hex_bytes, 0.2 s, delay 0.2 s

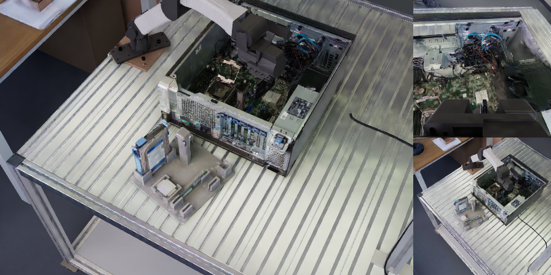R 176 1103 1011, 49 75 45, 75 -9 -66, 12. Camera 1235, 0 81 59, 100 0 0

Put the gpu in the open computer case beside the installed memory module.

7DB81483C8298067E3FFF
